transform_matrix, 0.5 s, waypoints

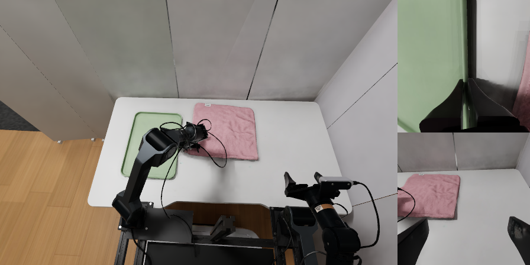R 112 -295 272, 89 6 -45, 5 -100 -4, 100. L 333 166 15, 13 49 -86, -2 -87 -50, 6. Camera -124 48 953, 50 2 -87, 4 -100 0
right matrix: 0.455 0.050 0.889 0.112 -0.011 -0.998 0.061 -0.295 0.890 -0.038 -0.454 0.272; gripper: 0.100
left matrix: 0.991 -0.021 0.129 0.333 -0.082 -0.868 0.490 0.166 0.101 -0.497 -0.862 0.015; gripper: 0.006

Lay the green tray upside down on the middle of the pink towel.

right matrix: 0.455 0.050 0.889 0.112 -0.011 -0.998 0.061 -0.296 0.890 -0.037 -0.454 0.272
left matrix: 0.993 -0.039 0.108 0.329 -0.078 -0.920 0.384 0.154 0.084 -0.390 -0.917 0.056; gripper: 0.000
